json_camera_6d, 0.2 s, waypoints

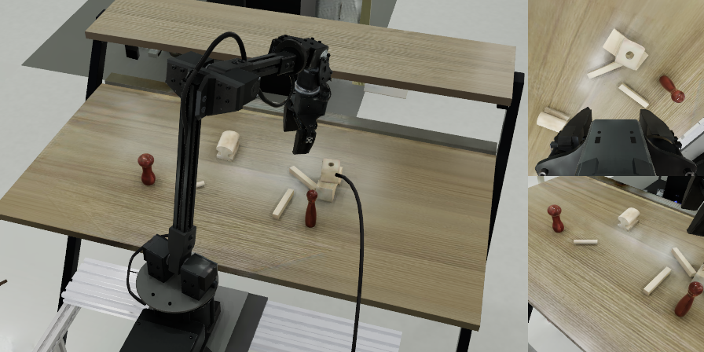R 52 -64 1176, -13 75 64, 25 65 -71, 51. Camera 839, 0 -76 -65
{"arm": {"position": [0.052, -0.064, 1.176], "rotation": [0.959, -0.072, 0.273, 0.253, 0.653, -0.714], "gripper": 0.051}}

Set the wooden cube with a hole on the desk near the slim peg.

{"arm": {"position": [0.059, -0.064, 1.173], "rotation": [0.944, -0.116, 0.309, 0.309, 0.639, -0.704], "gripper": 0.051}}
